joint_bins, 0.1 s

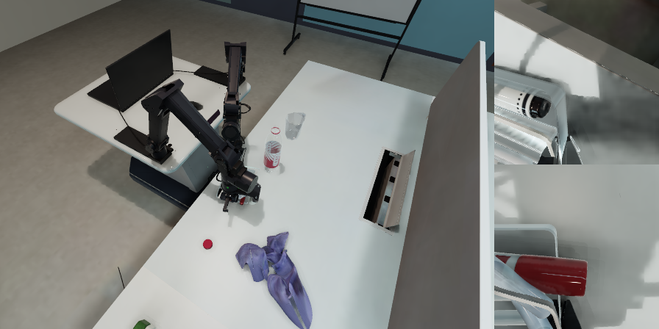R joints -3 113 78 -52 1 -21, 366 -327 16, 1 -1 -100, 31 -95 2, 3. L joints -61 141 117 -40 -7 102, 303 -188 18, 29 -32 -90, -28 87 -40, 5. Camera 627 -660 792, -30 52 -80, 86 51 0

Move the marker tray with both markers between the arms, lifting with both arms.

128 128 129 127 126 128 56 128 127 127 129 129 128 56
